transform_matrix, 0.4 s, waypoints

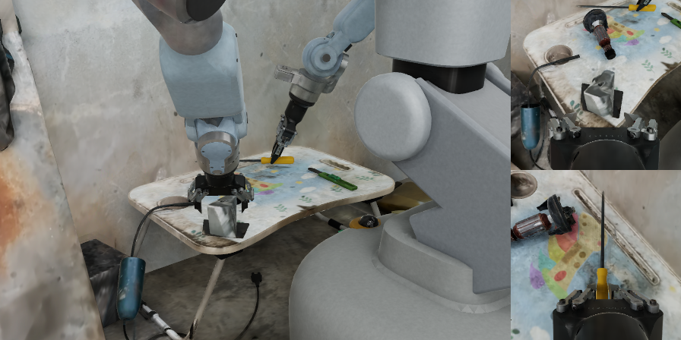R 511 -71 46, 33 22 -92, 77 -63 12, 21. L 290 249 73, 47 -35 -81, -59 -81 0, 79. Camera -593 865 581, 73 -58 -37, -62 -78 0
right matrix: 0.555 0.765 0.327 0.511 0.742 -0.633 0.221 -0.071 0.376 0.120 -0.919 0.046; gripper: 0.021
left matrix: 0.655 -0.591 0.471 0.290 -0.478 -0.807 -0.347 0.249 0.585 0.003 -0.811 0.073; gripper: 0.079

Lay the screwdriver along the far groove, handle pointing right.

right matrix: 0.553 0.765 0.329 0.511 0.742 -0.632 0.223 -0.070 0.379 0.121 -0.917 0.047; gripper: 0.000
left matrix: 0.653 -0.590 0.475 0.285 -0.475 -0.808 -0.350 0.252 0.589 0.003 -0.808 0.085; gripper: 0.080
